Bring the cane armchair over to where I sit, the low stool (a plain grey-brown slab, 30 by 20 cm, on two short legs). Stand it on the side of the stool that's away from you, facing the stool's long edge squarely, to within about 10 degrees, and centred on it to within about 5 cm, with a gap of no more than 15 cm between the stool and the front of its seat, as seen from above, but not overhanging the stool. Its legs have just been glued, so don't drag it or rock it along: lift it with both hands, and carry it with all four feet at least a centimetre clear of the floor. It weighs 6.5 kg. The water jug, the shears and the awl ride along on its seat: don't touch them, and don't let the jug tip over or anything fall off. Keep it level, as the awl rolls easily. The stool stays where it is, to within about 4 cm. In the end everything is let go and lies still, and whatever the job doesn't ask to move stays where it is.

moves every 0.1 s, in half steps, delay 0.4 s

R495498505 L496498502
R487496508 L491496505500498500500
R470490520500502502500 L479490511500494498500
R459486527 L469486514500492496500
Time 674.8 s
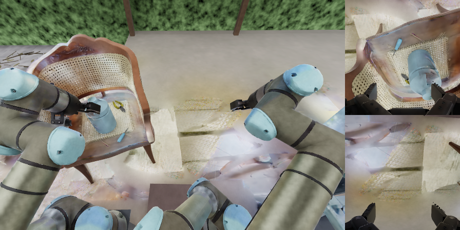C550 R576626364499587550400500498088 L412625358501587550400502499088

R442482539498502504500 L456482519500488496500
R433480544497502504500 L449480524500488496500
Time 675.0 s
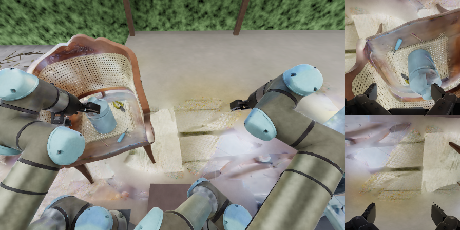C550 R575626365498587549400500498088 L411625358501587550400502499088

R416476556497502504500 L437476530499484494500
R407474561497502504500 L429476533499484494500
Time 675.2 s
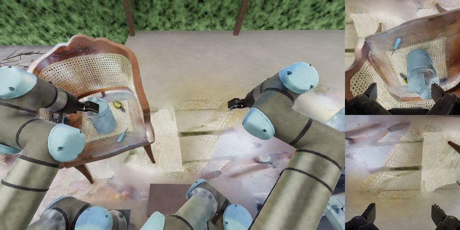C550 R571624367498587550400499499088 L409623359501587550400503496088

R393472569497504506500 L420474536499480494500
R388472572497504506500 L416474538499480494500
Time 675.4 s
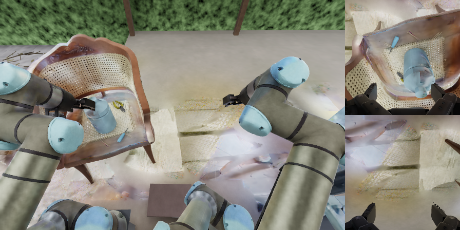C550 R565623371497587549400497499088 L404622361500587549400504492088

R378472577497504506500 L408472539499478492500
R373474582497504506500 L404474542499478490500
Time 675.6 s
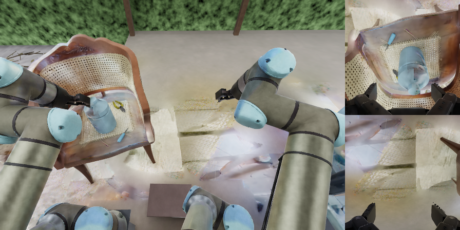C550 R555620378496588548400496500088 L396619365499587549401507485088

R365476585497504508500 L398476542499476490500
R363478587497504508500 L397478545499476492500
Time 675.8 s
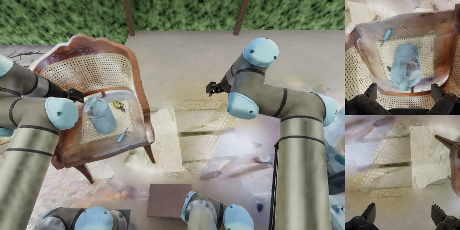C550 R544617384495588547400493502088 L388617368497587549403509479088

R360480589497504506500 L395480545497476492500
R360482589495506507500 L393482545497476492500
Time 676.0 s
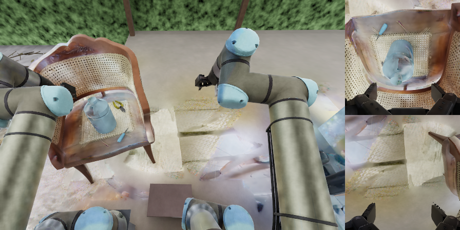C550 R535615390494589546400492502088 L382615371497587548404511473088

R358486589495506507500 L393488545499474490500
R359490587495504509500 L393490545499474490500
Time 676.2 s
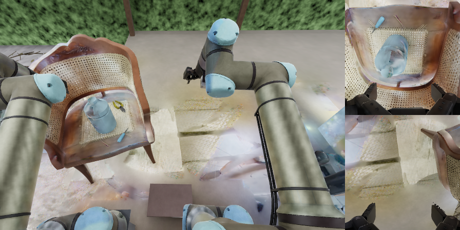C550 R520613399492589545401489504088 L370612376495588548408514464088

R361494587497504508500 L395494545499476490500
R365498585497504508500 L397496545497476492500
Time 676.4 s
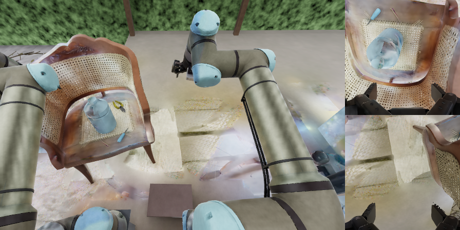C550 R510611406491589544401487506088 L363611379494588546410516459088

R373502582497504506500 L402504542499478492500
R377506579495504507500 L406506541499478492500
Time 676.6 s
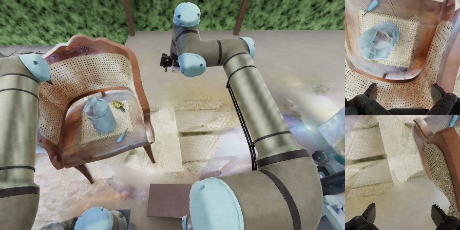C550 R497610414490590543401485507088 L353610383493589546414518452088

R388510572497504504500 L414512538499480492500
R393514569497504506500 L422514538499480492500
